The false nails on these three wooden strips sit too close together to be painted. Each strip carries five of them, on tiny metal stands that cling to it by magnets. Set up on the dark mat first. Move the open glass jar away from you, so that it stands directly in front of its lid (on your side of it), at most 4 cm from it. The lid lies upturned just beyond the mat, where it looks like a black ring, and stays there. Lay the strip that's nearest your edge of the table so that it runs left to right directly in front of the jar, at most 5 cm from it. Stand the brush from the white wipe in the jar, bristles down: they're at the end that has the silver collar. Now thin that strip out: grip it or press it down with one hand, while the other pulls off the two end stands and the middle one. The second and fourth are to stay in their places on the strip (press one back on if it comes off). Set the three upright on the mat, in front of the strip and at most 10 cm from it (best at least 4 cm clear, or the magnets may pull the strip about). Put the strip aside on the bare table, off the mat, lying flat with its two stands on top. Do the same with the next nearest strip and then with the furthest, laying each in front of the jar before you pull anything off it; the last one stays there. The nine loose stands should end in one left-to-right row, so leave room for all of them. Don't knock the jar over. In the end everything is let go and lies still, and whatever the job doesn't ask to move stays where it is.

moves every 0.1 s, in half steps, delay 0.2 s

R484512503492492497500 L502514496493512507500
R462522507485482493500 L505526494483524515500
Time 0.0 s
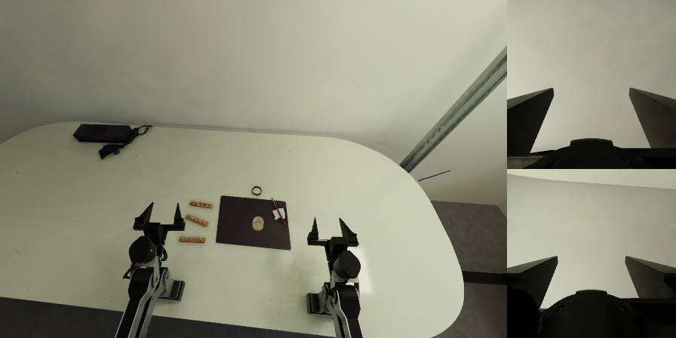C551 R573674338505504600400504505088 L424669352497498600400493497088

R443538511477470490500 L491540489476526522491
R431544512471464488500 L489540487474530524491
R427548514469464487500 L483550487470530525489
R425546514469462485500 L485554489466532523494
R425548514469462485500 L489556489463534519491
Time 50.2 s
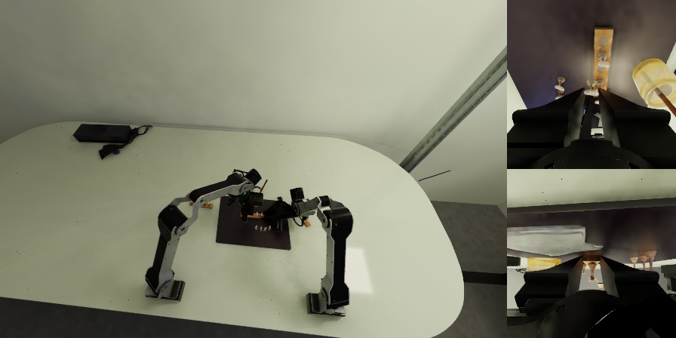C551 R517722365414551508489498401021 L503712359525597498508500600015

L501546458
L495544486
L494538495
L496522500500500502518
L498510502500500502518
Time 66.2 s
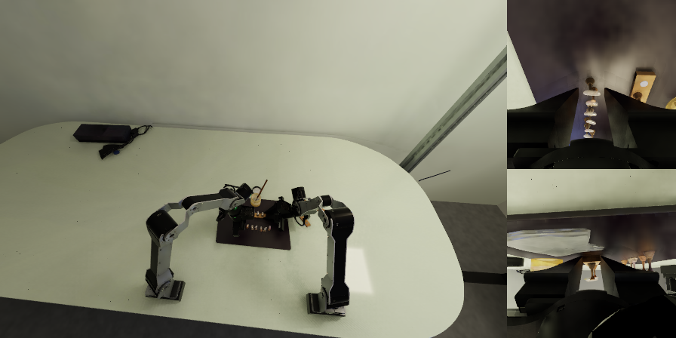C551 R519722365415551508489498401022 L494720349524597498509500600031

hold
hold
L502476498500502500506
L500448500500500500506
L524452528
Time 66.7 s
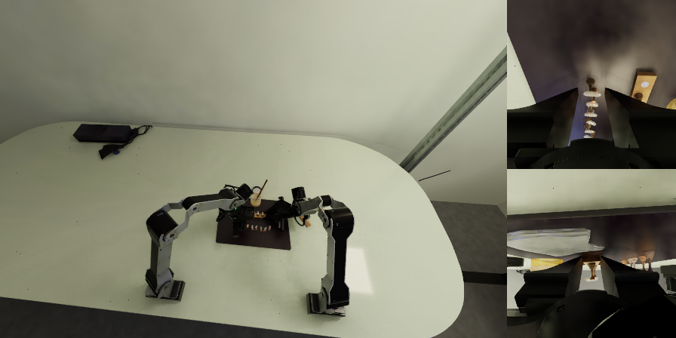C551 R519722365415551508489498401022 L494720349524597497509501600033

L551466562
L565486579
L561494577
L539514557
L517532537
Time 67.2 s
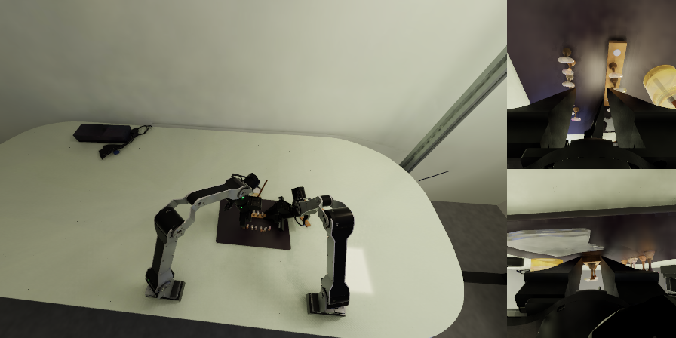C551 R519722365415551508489498401022 L504712360524597498509500600036

L499538516
L497534508
L497518506500502500463
L496508504500502500463
L496502504500500500477
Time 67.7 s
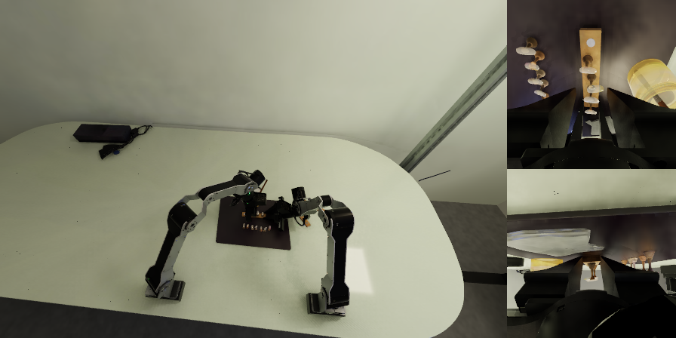C551 R519722365415551508489498401022 L507718364525597498510500600023

L496502502498500500484
L496502502498500500484
L496504502500500500484
L496490502
L496472502
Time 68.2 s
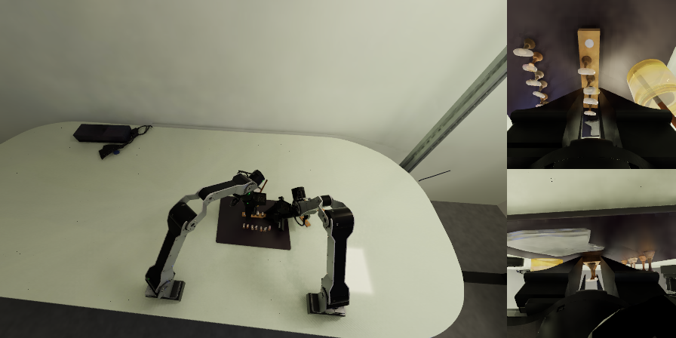C551 R519722365415551508489498401022 L507718364525597498510500600017

L495458486
L496452472
L500460476
L503480486
L503492494
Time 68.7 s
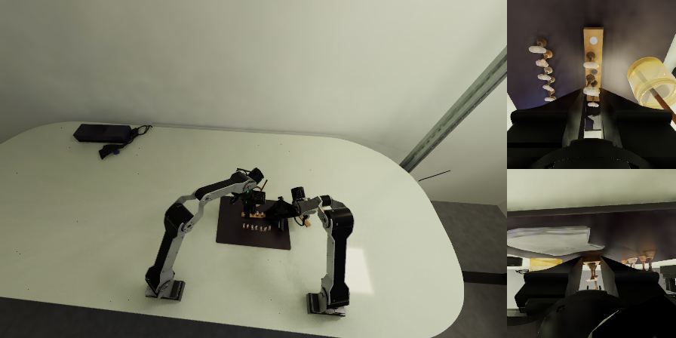C551 R518722365415551508490498401022 L505711362525597498509500600017

L502498494
L502498496
L502496496
L502498498
L502498498
hold
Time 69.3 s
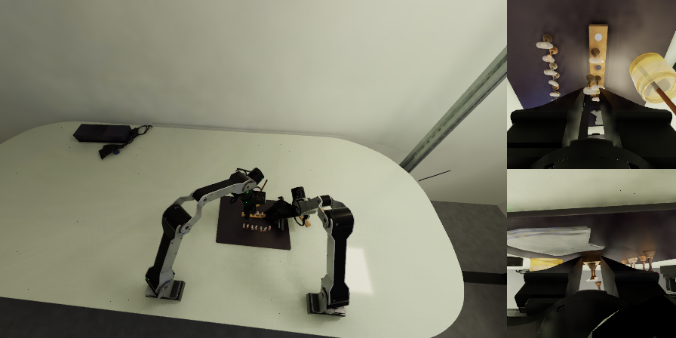C551 R518722365415551508490498401022 L506711362525597498509500600017

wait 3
L470502480
L439506463
L416508451
L412508453
L443526463
L476544472
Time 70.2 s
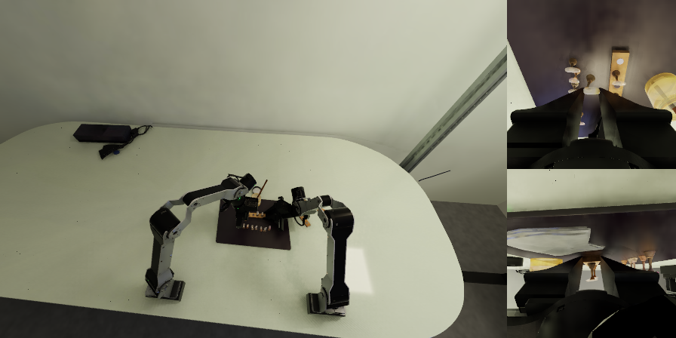C551 R518722365415551508490498401022 L493713353524597497510500600017

L495546484
L495538488
L500520494498500500516
L500508496498500500516
L502502500500500500513
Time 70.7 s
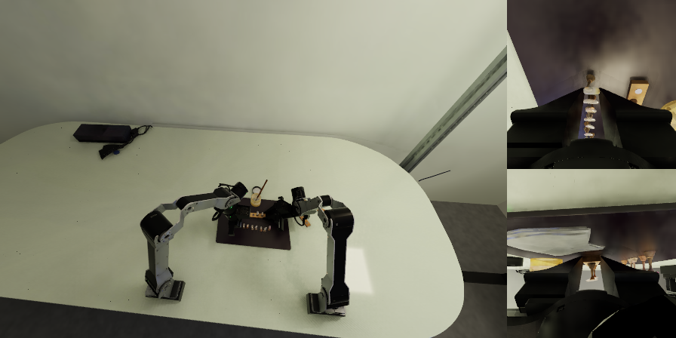C551 R518722365415551508490498401022 L490720350524597498509500600018

hold
hold
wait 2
L502476500500500498506
L502448500500500498506
L536454517
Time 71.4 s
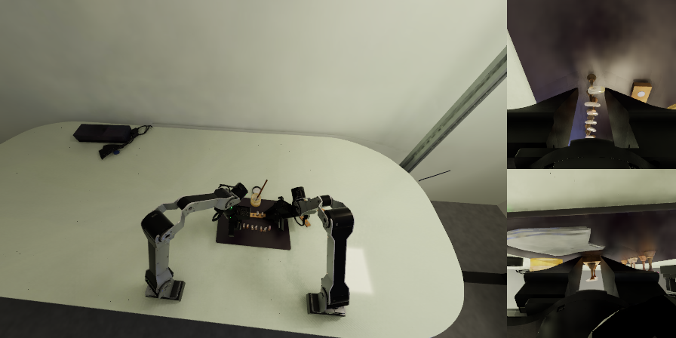C551 R518722365415551508490498401021 L489720349524597497509501600033

L573468538
L594488542
L591496539
L592496541
L592496545
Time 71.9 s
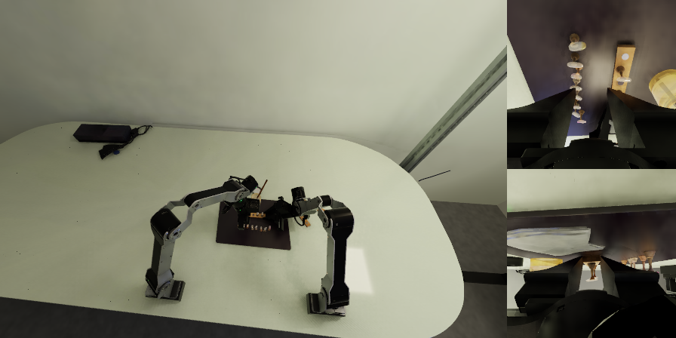C551 R518722365415551508490498401021 L504713356525597497509500600036

L559514535
L526534526
L501538514
L497534508
L497518506500500502463
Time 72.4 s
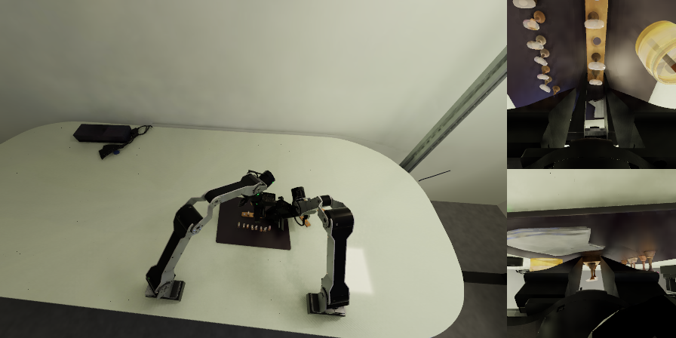C551 R518722365415551508490498401021 L516716362525597497509500600036

L496506504500500502463
L496502504500500500477
L496502504500500500487
L496500502500500500487
L496500502500500500487
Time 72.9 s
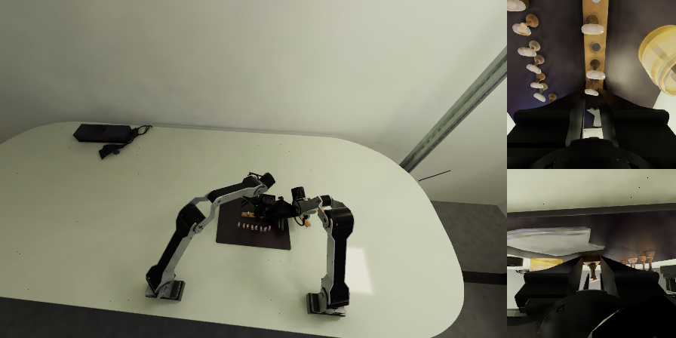C551 R518722365415551508490498401021 L516719362524597497509500600014

L496486504
L498470504
L495458488
L496450474
L498462478
L501482486
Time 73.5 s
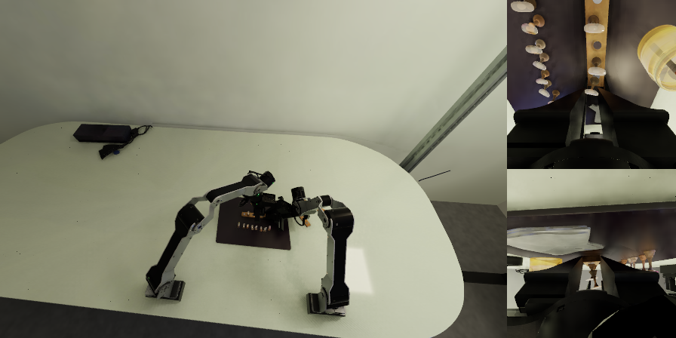C551 R518722365414551508490498401021 L515713361525597497509500600014

L501496492
L500502494
L500500496
L502500496
L502500496
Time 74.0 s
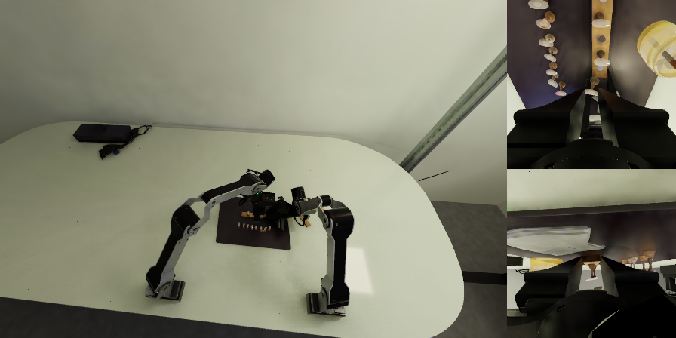C551 R518722365414551508490498401021 L515711360525597498509500600014

hold
hold
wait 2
L459502491
L418504483
L390504477
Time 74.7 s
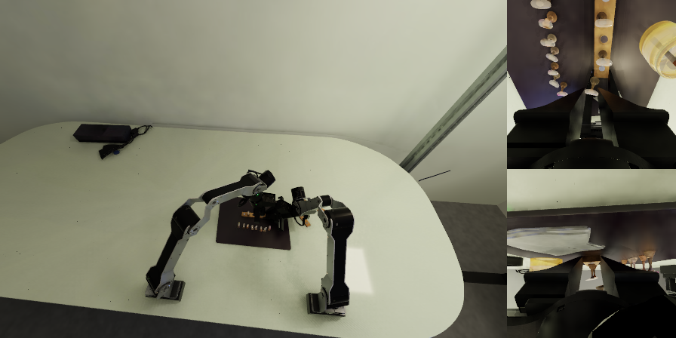C551 R518722365414551508490498401021 L514712358525597498510500600013

L384500479
L388500475
L390500475
L430522478
L470542478
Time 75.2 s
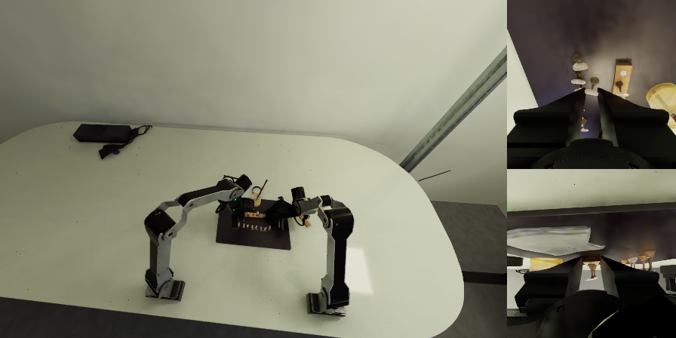C551 R518722365414551508490498401021 L488713353523597497510500599013

L497544482
L499536486
R500500500500500500518 L502518494498502500519
R500500500500500500518 L504508498498502498520
R500500500500500500515 L504502500500500498516
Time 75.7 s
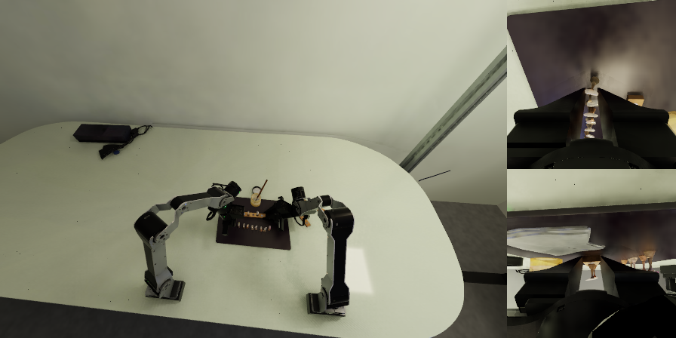C551 R518722365414551508490498401023 L483720350523597498509500600015

hold
hold
hold
hold
R512478497 L502474500
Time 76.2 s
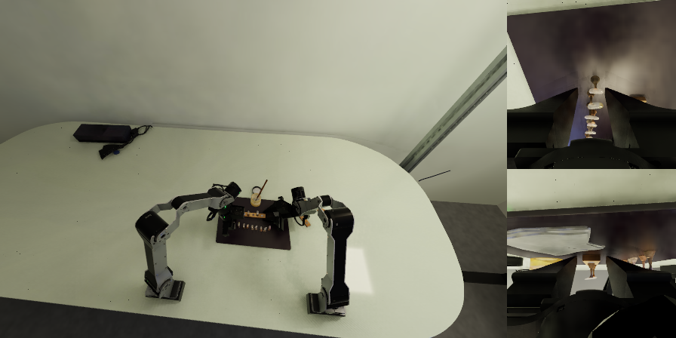C551 R518722365414551508490498401038 L484721350524597498509500600031

R524456496 L500450500
R536412499 L468430505
R538382499 L439418513
R536366503 L427406516
R537368505506500503500 L439394513
R528400504 L463408513
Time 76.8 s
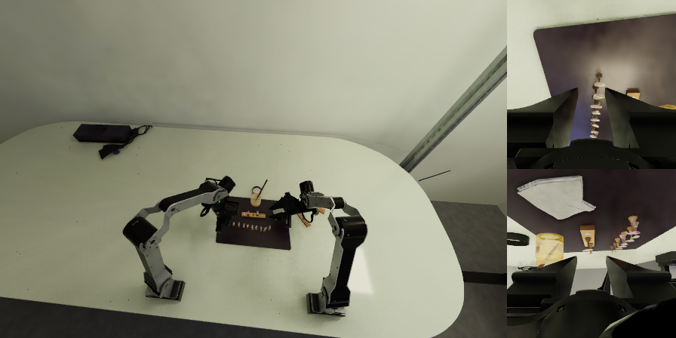C551 R527703364415552507489496401038 L475707350523597496510502599031

R520426504 L477428512
R506462500 L489462507
R502484500 L494484502
R498494500 L498496502
R498496500
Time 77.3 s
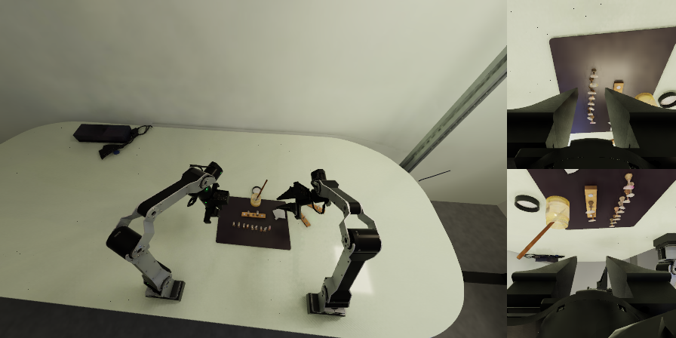C551 R531689364415551508489498401038 L470693352524597498509500600031

R498496500
R498496500
hold
hold
hold
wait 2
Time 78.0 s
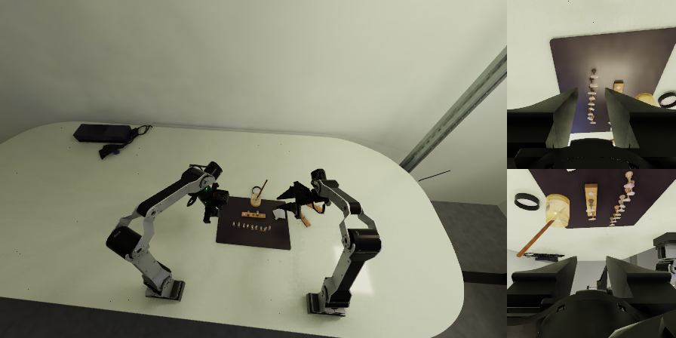C551 R531688364414551508489498401038 L469693352524597498509500600031

hold
hold
hold
hold
hold
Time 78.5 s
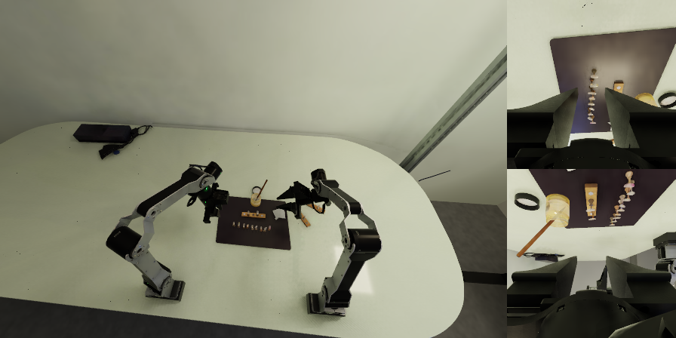C551 R531688364414551508489498401038 L469693352524597498509500600031

hold
hold
hold
hold
hold
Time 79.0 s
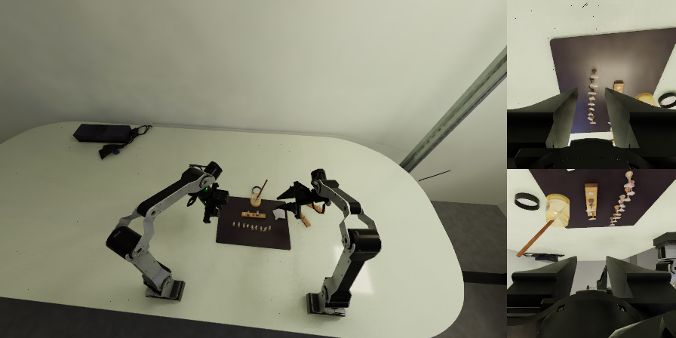C551 R531688364414551508489498401038 L469693352524597498509500600031

done
